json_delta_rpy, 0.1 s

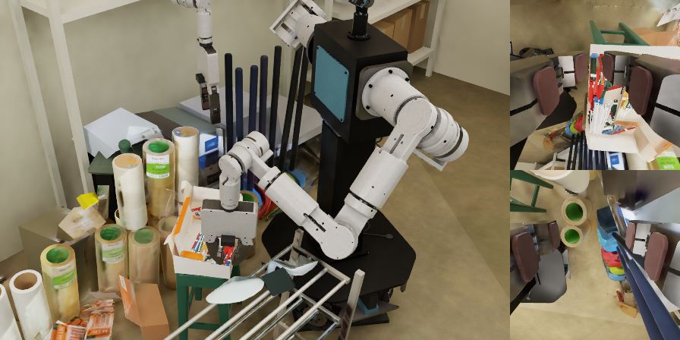R 352 -445 661, -2 0 -100, -2 -100 0, 101. L 488 192 506, -6 -27 -96, 91 -40 6, 34. Camera 862 1478 1755, -28 -78 -56, -94 34 0

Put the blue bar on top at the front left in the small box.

{"left": {"position": {"x": 0.0, "y": -0.1, "z": -0.8}, "grip": 0.37}}
